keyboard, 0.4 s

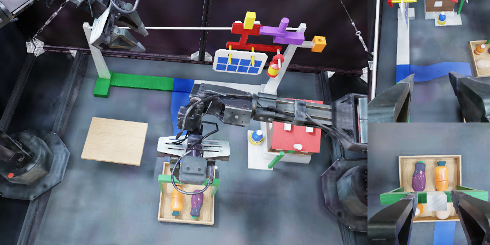R 30 662 183, -4 88 -47, -100 -1 7, 39. L -84 521 468, 76 65 -7, -8 -1 -100, 41. Camera 838, 2 90 44, 100 -2 0

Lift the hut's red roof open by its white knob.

R> d15 r35 w22 i1 e1
